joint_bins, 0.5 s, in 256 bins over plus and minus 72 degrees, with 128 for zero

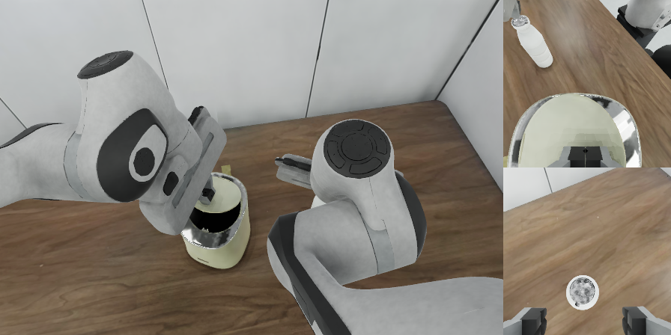R joints -30 -28 45 -161 10 155 81, 412 -197 188, 30 -19 -93, -51 -86 1, 55. L joints 81 21 -104 -135 0 128 141, 431 31 211, -17 -30 -94, -86 50 -1, 0. Camera 134 3 752, 53 -9 -84, -18 -98 0

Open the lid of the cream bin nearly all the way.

129 128 127 128 128 128 127 183 102 125 151 150 125 115 128 0
